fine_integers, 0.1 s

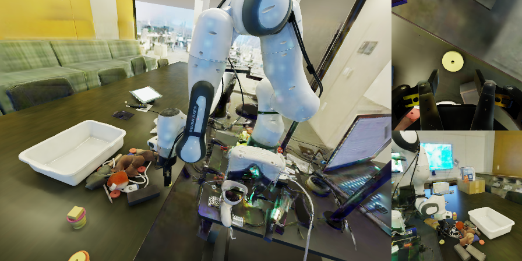R 365 188 48, -2 -1 -100, -46 89 0, 58. Camera 183 647 634, 16 -83 -53, -95 -28 15
36506,18840,4823,7403,-30352,89,5815

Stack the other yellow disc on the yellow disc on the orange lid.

36004,17700,5122,7555,-30465,4,5835
